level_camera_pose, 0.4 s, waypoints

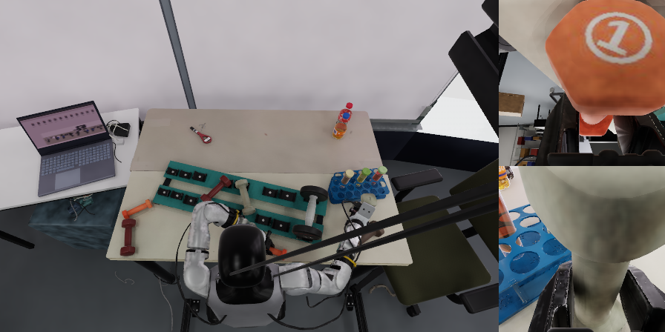R 463 1022 443, 51 28 81, 85 0 -53, 31. L 82 1076 275, 53 82 -20, 33 2 94, 23. Camera 1092, -1 85 53, 100 1 0
R616755361551528581585500447031 L521769319553582480533502594023

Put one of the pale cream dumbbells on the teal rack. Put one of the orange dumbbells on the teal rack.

R615746362549522584587496450000 L519763320555582483530500595000
